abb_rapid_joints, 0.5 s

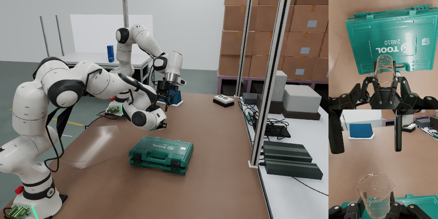R joints -12 22 60 -124 92 162 -128, 422 13 224, 12 86 -50, 99 -14 0, 44. L joints -16 10 -26 -111 -25 131 -104, 419 32 312, -7 -42 -91, 99 -15 -1, 71. Camera 707 -1173 861, -19 89 -40, 98 21 0
T_ROB_R: MoveAbsJ [-11.7,22.4,59.7,-124.5,92.2,161.7,-127.8], vmax, fine, tool0;
T_ROB_R: g_MoveTo 44.0;
T_ROB_L: MoveAbsJ [-16.3,10.3,-25.5,-110.5,-25.2,131.3,-104.3], vmax, fine, tool0;
T_ROB_L: g_MoveTo 71.3;

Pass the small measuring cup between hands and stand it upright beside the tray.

T_ROB_R: MoveAbsJ [-11.7,22.3,59.6,-124.5,92.2,161.7,-127.8], vmax, fine, tool0;
T_ROB_R: g_MoveTo 3.6;
T_ROB_L: MoveAbsJ [-17.5,14.0,-25.7,-110.2,-24.1,134.9,-104.7], vmax, fine, tool0;
T_ROB_L: g_MoveTo 71.8;
